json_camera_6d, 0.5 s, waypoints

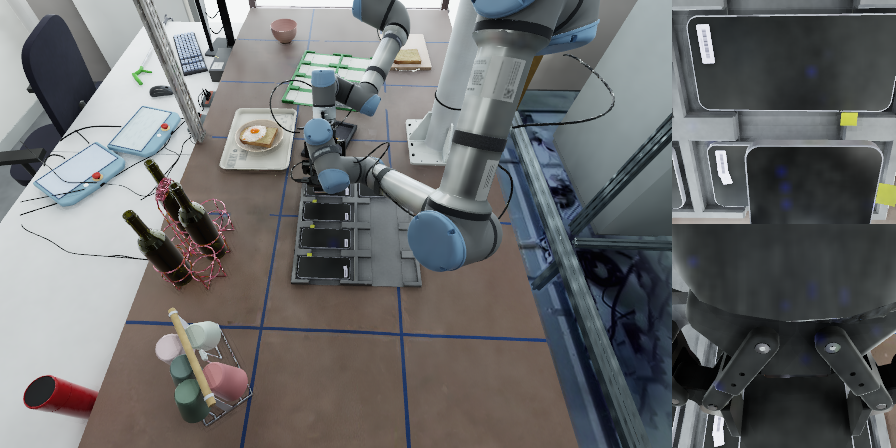R -36 -198 1253, 2 88 47, -100 -1 5, 76. L -37 -168 1232, 3 25 97, -100 -3 4, 76. Camera 995, -1 -58 -82
{"right": {"position": [-0.036, -0.198, 1.253], "rotation": [-0.051, 0.472, -0.880, -0.999, -0.008, 0.054], "gripper": 0.076}, "left": {"position": [-0.037, -0.168, 1.232], "rotation": [-0.035, 0.967, -0.253, -0.999, -0.026, 0.039], "gripper": 0.076}}

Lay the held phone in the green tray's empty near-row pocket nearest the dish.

{"right": {"position": [-0.035, -0.202, 1.255], "rotation": [-0.060, 0.471, -0.880, -0.998, -0.022, 0.057], "gripper": 0.035}, "left": {"position": [-0.034, -0.175, 1.209], "rotation": [-0.053, 0.968, -0.247, -0.998, -0.042, 0.051], "gripper": 0.088}}
